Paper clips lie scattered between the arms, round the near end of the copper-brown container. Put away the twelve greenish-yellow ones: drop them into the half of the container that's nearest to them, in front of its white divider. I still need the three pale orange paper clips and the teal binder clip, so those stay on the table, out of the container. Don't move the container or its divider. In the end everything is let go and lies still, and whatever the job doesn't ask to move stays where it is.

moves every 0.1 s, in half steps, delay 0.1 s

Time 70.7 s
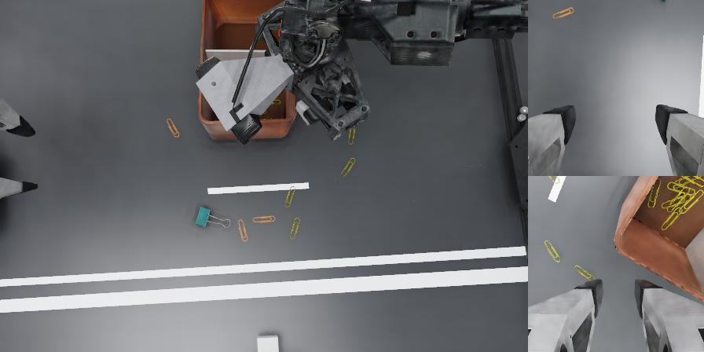C578 R522649300499600501432499574023 L436636284551585508515500401056

R600618436500440496500
R567634456500454496500
R542632473500466496500
R523608487500482494500
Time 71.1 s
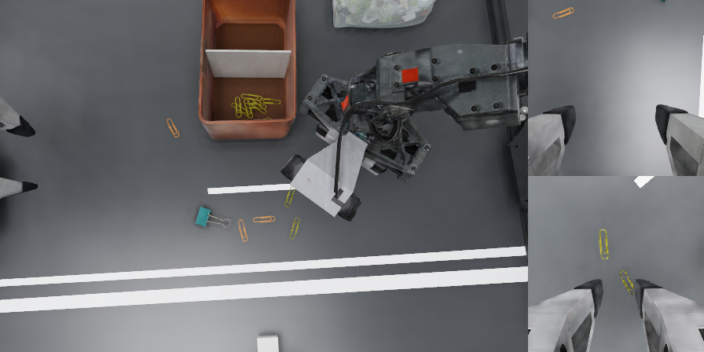C578 R532665294498600501416497554023 L436636284551585508515500401056

R516586495501492492500
R512554497498498494500
R512536497498498494500
R512526497499498492500
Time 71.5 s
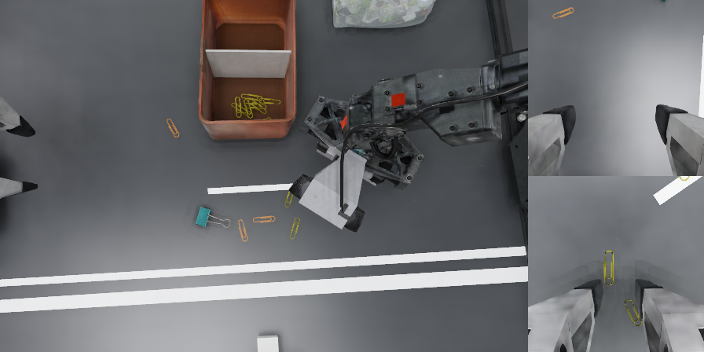C578 R532673293497600501414497551023 L436636284551585508515500401056

R514524497501498492500
R514524497501500492500
R512524499501500492500
R510518497500500494500
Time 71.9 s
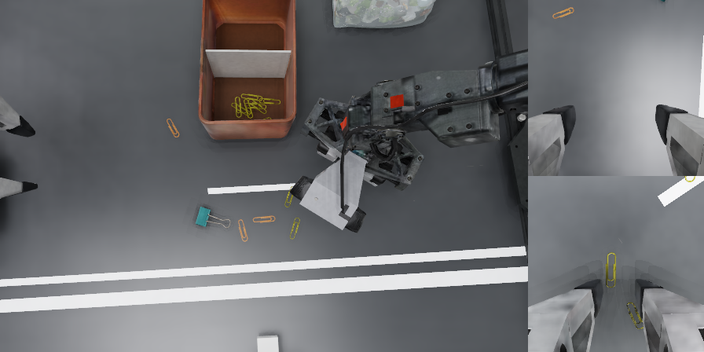C578 R533675293499600501414499551023 L436636284551585508515500401056

R506510498
R502506498
R502504498
hold
